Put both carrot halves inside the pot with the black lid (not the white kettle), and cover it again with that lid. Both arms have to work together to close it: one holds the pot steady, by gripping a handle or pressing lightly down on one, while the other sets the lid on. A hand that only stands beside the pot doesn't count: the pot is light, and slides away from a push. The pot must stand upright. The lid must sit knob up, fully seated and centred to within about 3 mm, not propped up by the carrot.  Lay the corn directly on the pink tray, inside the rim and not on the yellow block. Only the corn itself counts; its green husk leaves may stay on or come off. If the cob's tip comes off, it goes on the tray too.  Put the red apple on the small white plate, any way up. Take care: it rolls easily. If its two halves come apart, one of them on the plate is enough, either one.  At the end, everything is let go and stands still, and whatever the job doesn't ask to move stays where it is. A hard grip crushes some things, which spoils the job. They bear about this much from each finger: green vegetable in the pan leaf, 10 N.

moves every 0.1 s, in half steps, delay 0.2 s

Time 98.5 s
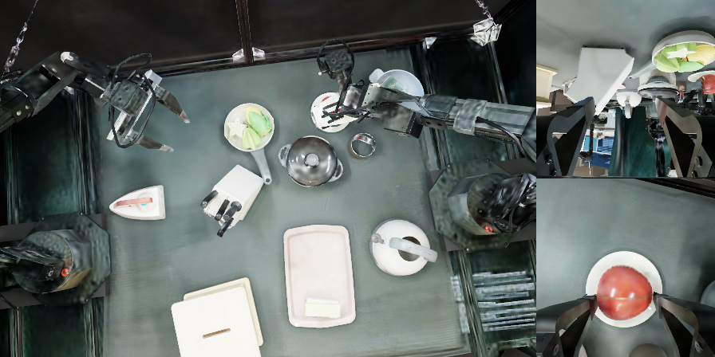C582 R539697320490596527406501465062 L455671297573556461546502589062

R486404500503498507500
R471382502503500507500
R443400500498494502495
R420428494492488501495
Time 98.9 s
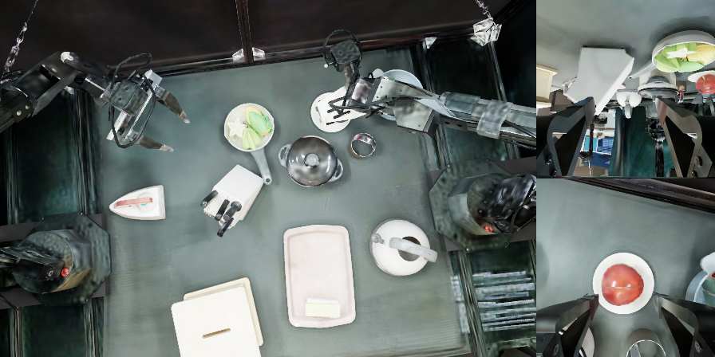C582 R539684320490596528406500466062 L455671297573556461546502589062

R409452488486482496500
R431472490490486497500
R430474492492488497495
R420476492490488499495
